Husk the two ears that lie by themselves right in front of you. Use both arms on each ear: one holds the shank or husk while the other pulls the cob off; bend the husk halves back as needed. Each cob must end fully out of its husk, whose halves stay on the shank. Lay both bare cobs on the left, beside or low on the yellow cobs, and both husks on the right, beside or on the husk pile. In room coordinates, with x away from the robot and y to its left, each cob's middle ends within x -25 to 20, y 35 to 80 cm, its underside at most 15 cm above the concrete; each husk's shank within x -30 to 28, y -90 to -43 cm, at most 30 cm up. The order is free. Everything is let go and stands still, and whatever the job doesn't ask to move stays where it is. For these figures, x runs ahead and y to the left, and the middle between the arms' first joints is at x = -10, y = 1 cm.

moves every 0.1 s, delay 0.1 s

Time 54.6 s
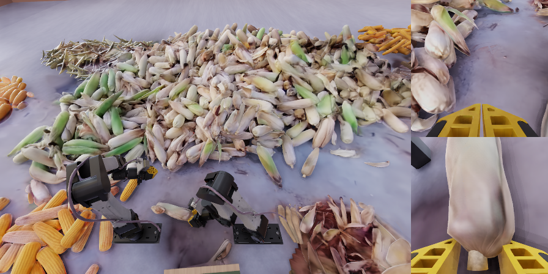C550 R480725303419558501529539588033 L438689348587541527531498405000

R529456529503493510490
R540466529503486509490
R546475528503480509490
R545477529506475512490
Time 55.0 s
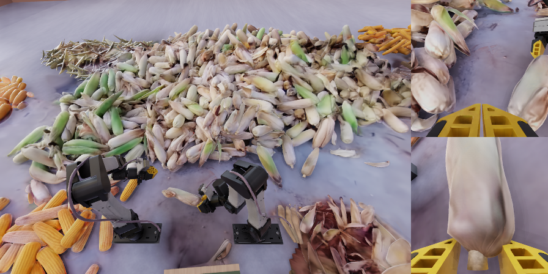C550 R494719318421561503536542583033 L438689348587541527531498405000

R539471535512472517490
R535466543519472522490
R536469549522473523490
R533481542520477520490 L513512499501502497500
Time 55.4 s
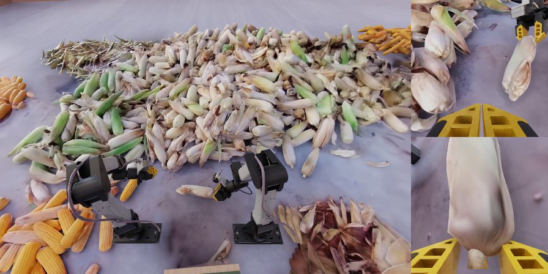C550 R513716330422561485524552582033 L438689348587541527531498405000

R529490537520481518490 L526525497501505495500
R515503524518486515490 L543539489497508490500
R505514512513491512490 L551545483493509487500
R497516499505495505490 L553545481490509485500
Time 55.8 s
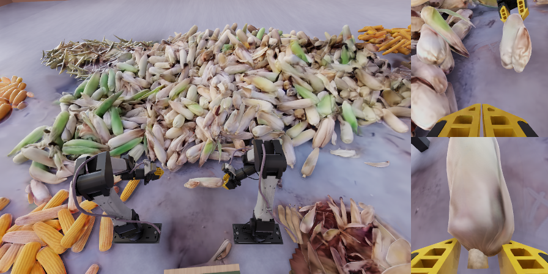C550 R524716343420555479504541591033 L446699351589538524521510403000

R495513494501499500490 L552544479487508484500
R494509495499501497490 L541539479485506486500
R493507490494502495490 L530534477480503489500
R491506486492502498490 L518528482482501492500
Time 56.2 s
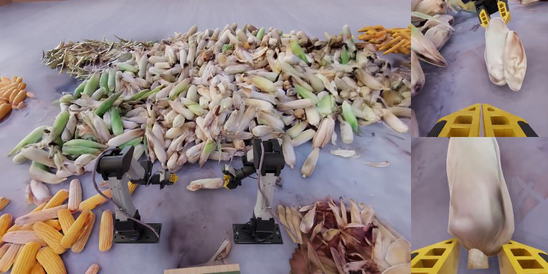C550 R526723346424562481502533595033 L462715349595528514511513401000

R490504486492503501490 L511525485484500495500
R491503486493502502490 L505515486487499496500
R491502486494501502490 L503505490491499497500
R491502486494501503490 L501499492493500498500
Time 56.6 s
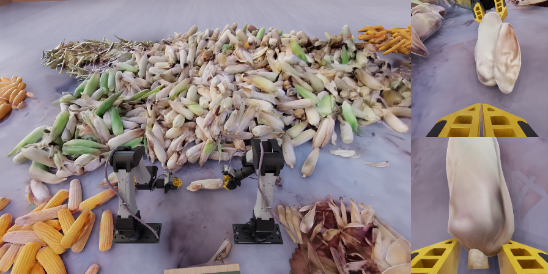C550 R526724345425563480505534594033 L466723347596526512511504401000

R491501486494501503490 L501499491494500498500
R491501487494501502490 L501499492496500498500
R491501487494501502490 L501498493497500498500
R492501488494500502490 L501500492496501499500
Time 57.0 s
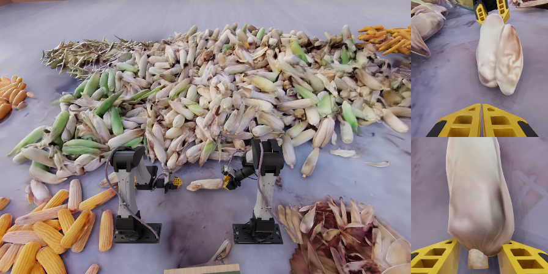C550 R526724345425563481505535594033 L466722347596525512512502401000

R492500488495500502490 L500500493497501499500
R494500489496500502490 L500500497
R497500492497500502490
R498499494497500502490
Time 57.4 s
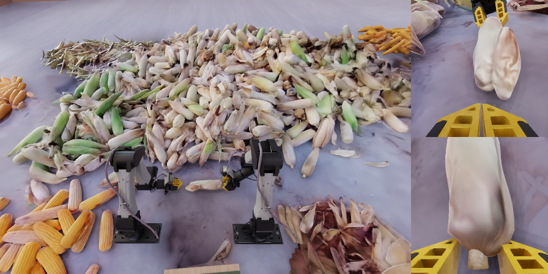C550 R524724344425563479505537593033 L466722346596524510511497401000

R498499495498500502490
R499499496
R499499497
R499499498
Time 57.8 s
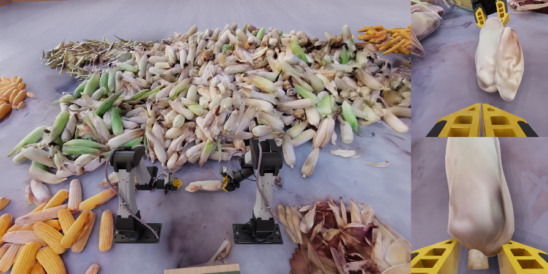C550 R524724343425562478505538592033 L466722346597524510511499401000

hold
hold
hold
hold
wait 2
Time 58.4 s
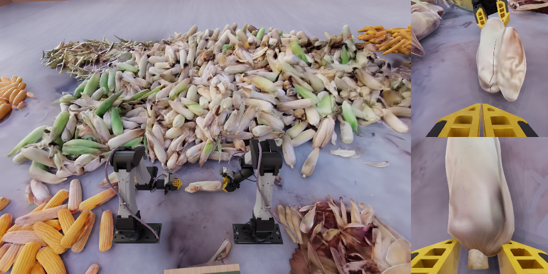C550 R524724342424561478505539592033 L466722345597524510511498401000

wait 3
L503502496
L506505492500499500500
L510506491
L513508492493501501500
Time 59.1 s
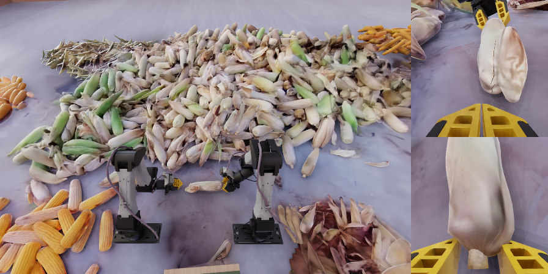C550 R524724342424561478504539592032 L467722345597523511510505401000

L516507496492502501500
L518505501496503502500
L518504502497503502500
L517502505499503502500
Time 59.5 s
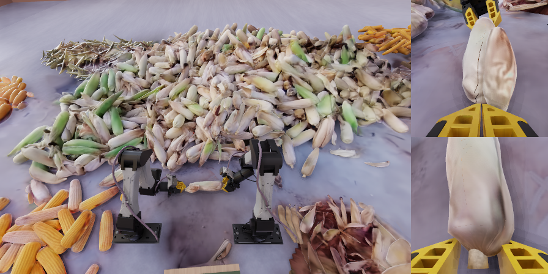C550 R524724342424561478504539592032 L472724341597523506506499400000

L514502508
L513501507500502501500
L510502505
L508502504
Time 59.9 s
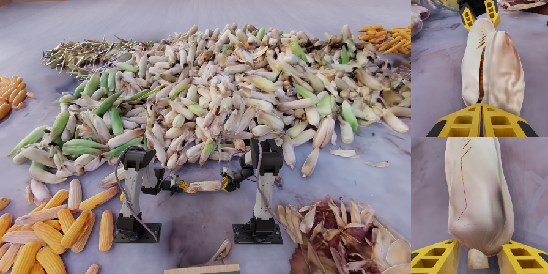C550 R524724342424561478504538592032 L475724342597524503504498400000

L507502503
L507502503
L508502503500502501519
L509501503501502501519
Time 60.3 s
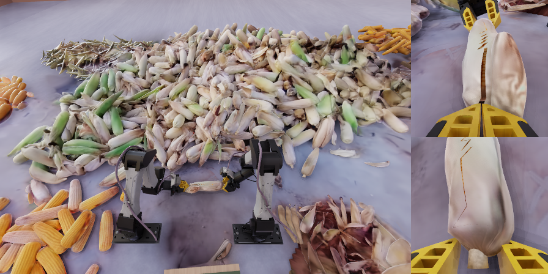C550 R524724342424561478504538592032 L476724343597524503504497400003

L510501502501502501532
L510501500501502501520
L511501500500503501529
L511502500500503501520
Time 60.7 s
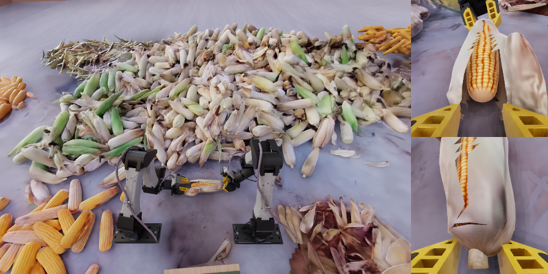C550 R524724342424561479505538592032 L476724344597524503503498400043

R498500499 L511501500500503501529
R498500498 L511501500500503501520
R498501498 L510501501500502501527
R499501498 L509501503501502501518
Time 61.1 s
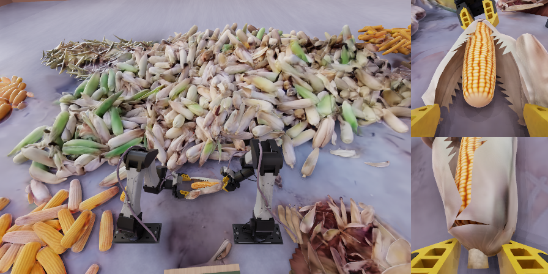C550 R524724343424561479505538592032 L478724343597524500501497400081

R499501498 L509501504501501501509
L509501505
R502501501 L507501505
R502501502 L505501504
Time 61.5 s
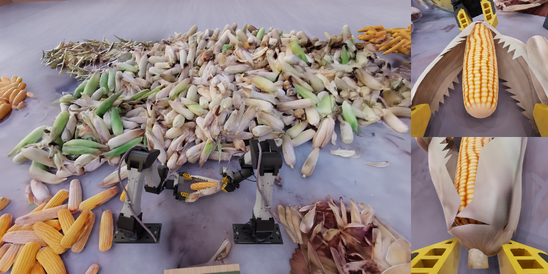C550 R523724342424561478504539592032 L480724342597524498499497400094

R502501502 L503501504501500501480
R502501502 L501501504501499501480
R502501502 L501501504502499501469
R502501502 L500501504502499501478
